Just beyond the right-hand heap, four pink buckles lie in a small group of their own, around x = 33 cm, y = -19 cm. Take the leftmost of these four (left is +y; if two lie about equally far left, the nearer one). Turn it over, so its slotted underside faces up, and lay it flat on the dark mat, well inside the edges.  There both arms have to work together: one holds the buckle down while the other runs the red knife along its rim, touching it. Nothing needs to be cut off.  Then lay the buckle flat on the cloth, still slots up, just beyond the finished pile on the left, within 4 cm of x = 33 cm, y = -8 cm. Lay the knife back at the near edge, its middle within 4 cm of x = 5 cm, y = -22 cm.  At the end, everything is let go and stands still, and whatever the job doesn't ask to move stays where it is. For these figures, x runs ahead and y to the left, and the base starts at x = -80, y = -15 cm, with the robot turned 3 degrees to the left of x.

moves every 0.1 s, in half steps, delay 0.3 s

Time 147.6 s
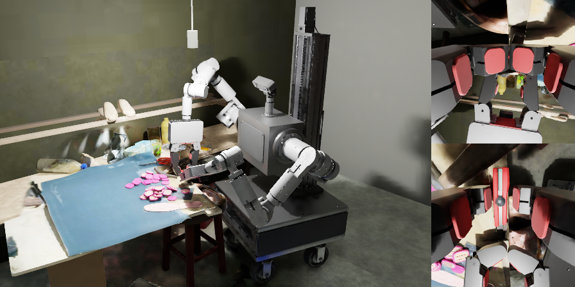C520 R457712710493600497591508541047e495580772 L471709693470550581406500466001e545705586 E500537

R500504500
R499506502
R500500500
R500500500
R500496500
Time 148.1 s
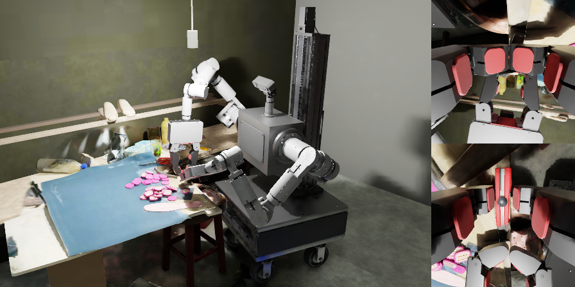C520 R457712710492600496591509541047e495580772 L471709693470550581406500466001e545705586 E500537

hold
hold
hold
hold
hold
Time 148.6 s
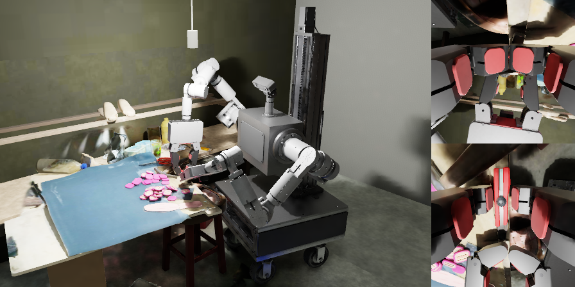C520 R457712710493600497591508541048e494580772 L471709693470550581406500466001e545705586 E500537

hold
hold
hold
hold
hold
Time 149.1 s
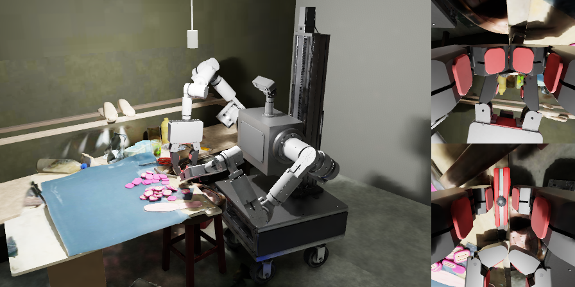C520 R457712710493600497591508541047e494580772 L471709693470550581406500466001e545705586 E500537

hold
hold
hold
hold
hold
